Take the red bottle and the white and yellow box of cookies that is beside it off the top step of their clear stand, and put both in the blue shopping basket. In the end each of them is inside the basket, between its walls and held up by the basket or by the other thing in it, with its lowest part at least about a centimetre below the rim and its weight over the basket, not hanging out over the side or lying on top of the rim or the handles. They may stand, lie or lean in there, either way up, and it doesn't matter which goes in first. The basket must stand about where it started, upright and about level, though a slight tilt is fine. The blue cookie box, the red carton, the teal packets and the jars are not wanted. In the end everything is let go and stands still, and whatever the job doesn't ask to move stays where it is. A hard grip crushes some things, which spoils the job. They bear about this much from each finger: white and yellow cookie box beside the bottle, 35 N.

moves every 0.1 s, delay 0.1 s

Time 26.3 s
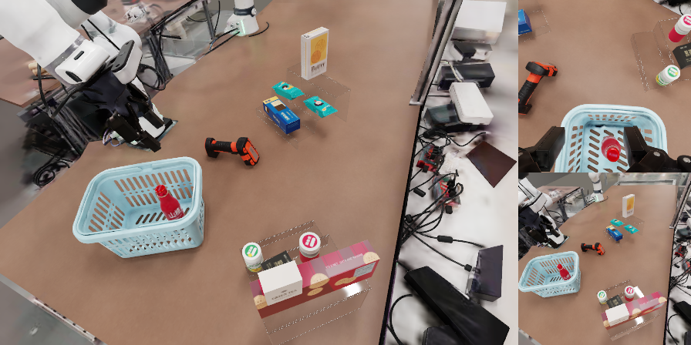C548 R432602378537593503515497401063e346515478

R519498540502497506500
R520500541502497506500
R521501541502497506500
R521502541501498506500
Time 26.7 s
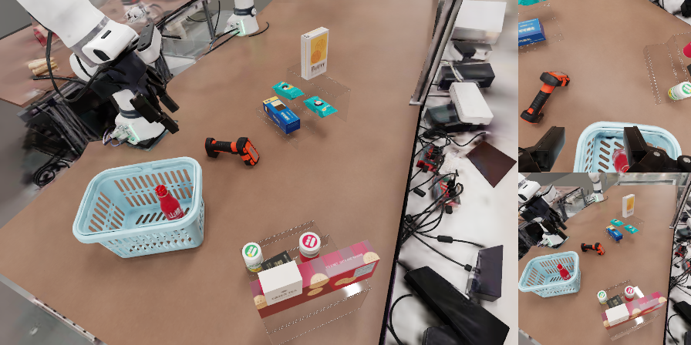C548 R440601387536593505519498402063e344515480

R521503540501498505500
R522503539501498505500
R522503537500498505500
R524503536500498505500
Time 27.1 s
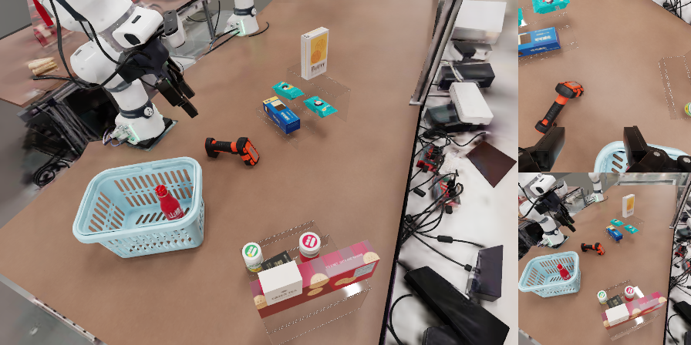C548 R449600400534594507523499403063e343515482

R525503536499498504500
R526503535499499504500
R526504535499499504500
R527504535499499503500
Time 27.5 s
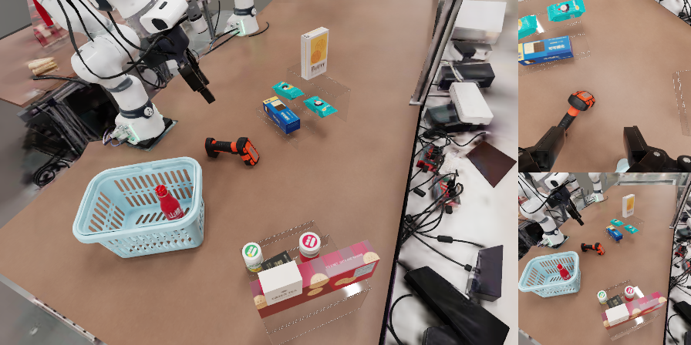C548 R457600411532594508527499404063e343515482

R528504534500499503500
R529504534500499503500
R530504534500499503500
R531505534500499503500
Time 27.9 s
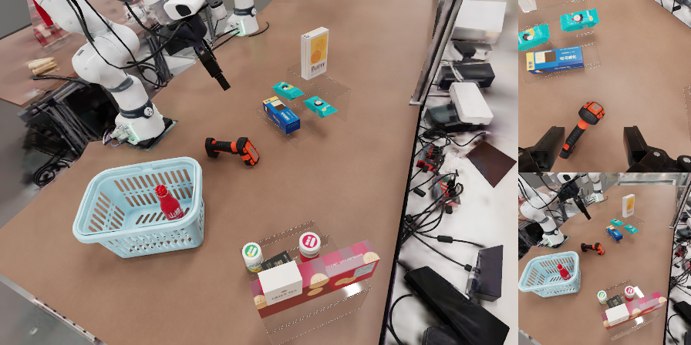C548 R467599424531595509531498405063e345515483

R533506534500499503500
R534506534500499504500
R535506533501499504500
R537505532501499504500
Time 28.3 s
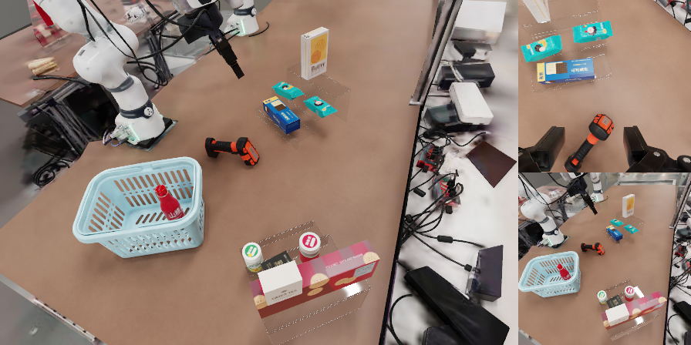C548 R474599434531595509535498406063e347514483

R538504532501499503500
R539504531500499503500
R539504532500498504500
R539505533500498504500
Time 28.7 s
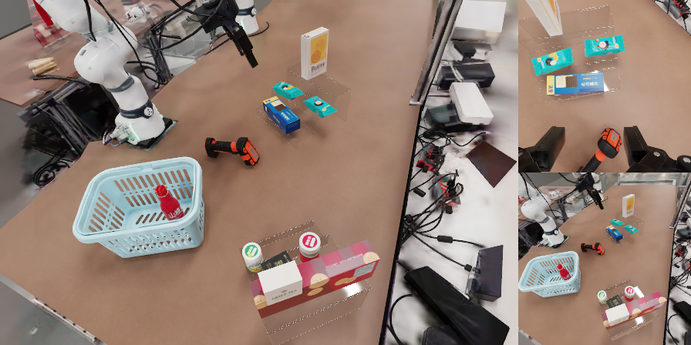C548 R484598447530595510539498408063e352514482

R540505534501498504500
R540506534501499504500
R541506534501499504500
R541506534501499504500
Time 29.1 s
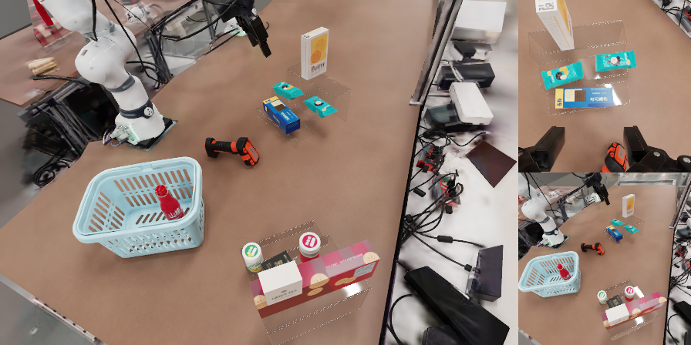C548 R492597456529595511542498409063e358513481

R541506535501499504500
R541507535501498504500
R541507535501498504500
R541508536501498504500
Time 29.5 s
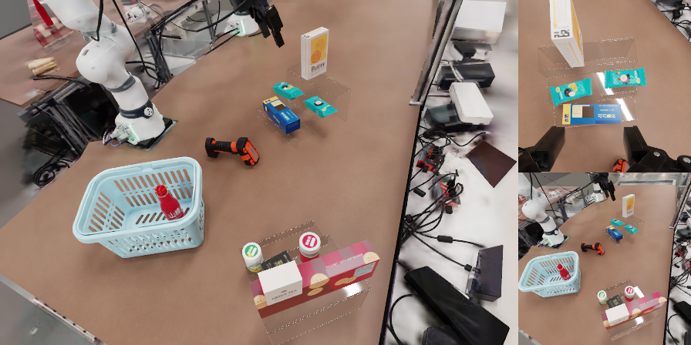C548 R502597467528595512545498411063e365513481

R541508536500498504500
R540508536500499504500
R540509535500499505500
R540509534500498505500
